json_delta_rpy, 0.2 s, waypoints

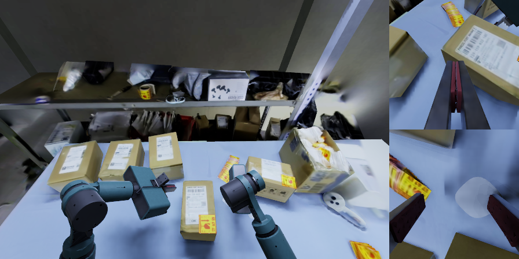R 512 -149 37, 35 0 -94, -94 0 -35, 66. L 469 82 151, 40 -59 -70, -82 -57 1, 0. Base. Camera 206 3 665, 74 0 -68, 1 -100 0

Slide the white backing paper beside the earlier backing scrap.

{"right": {"position": {"x": 3.4, "y": 0.7, "z": -0.2}, "rotation": {"roll": 0.1, "pitch": 0.1, "yaw": 0.0}, "grip": 0.77}, "left": {"position": {"x": 0.0, "y": 0.1, "z": 0.0}}}
